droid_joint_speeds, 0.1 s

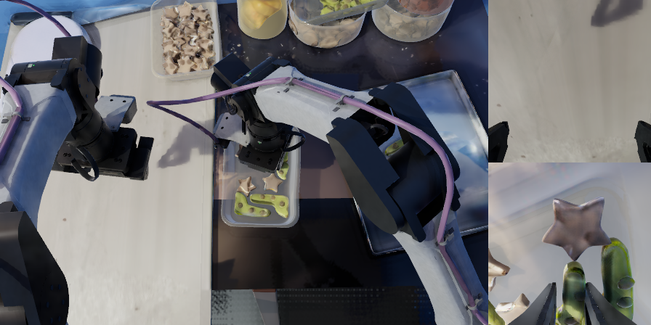R joints 31 133 98 -55 0 -29, 371 -26 15, -1 0 -100, 87 -50 -1, 19. L joints -5 108 86 -69 0 11, 346 218 134, -1 0 -100, -29 -96 0, 89. Camera -1 8 860, 41 1 -91, -14 -99 -8

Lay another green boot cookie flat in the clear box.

[0.01, -0.25, 0.26, -0.39, 0.00, 0.07, 0.78, 0.00, 0.00, 0.00, 0.00, 0.00, 0.00, 0.00]
